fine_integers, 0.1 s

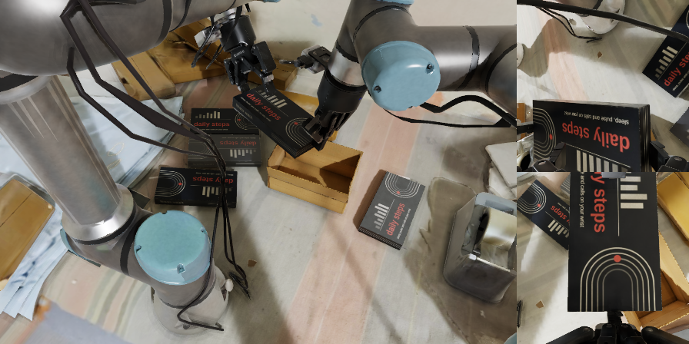R 331 266 238, -2 18 -98, 99 -11 -4, 1. L 348 443 251, -10 -59 -80, 6 80 -59, 88. Camera -117 -1 702, 49 47 -73, 69 -72 0
33085,26623,23835,-22288,-19917,-1579,73,34771,44325,25066,-1345,-29126,9534,8760

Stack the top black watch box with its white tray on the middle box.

34671,25372,24128,-21581,-20649,-1601,0,35223,42637,25280,-431,-29377,9859,8719
